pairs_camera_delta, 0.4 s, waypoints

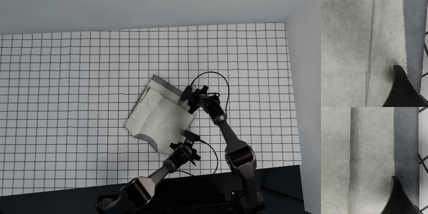R 153 -42 1458, -23 -12 97, 53 -85 2, 38. L 120 202 1428, 15 7 99, 90 41 -16, 39. Camera 1461, 0 -14 -99

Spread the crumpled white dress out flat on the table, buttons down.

R: position x=+1 y=+1 z=+3 rotation rx=+0.1 ry=+0.0 rz=+0.2 grip=-1 | L: grip=-1
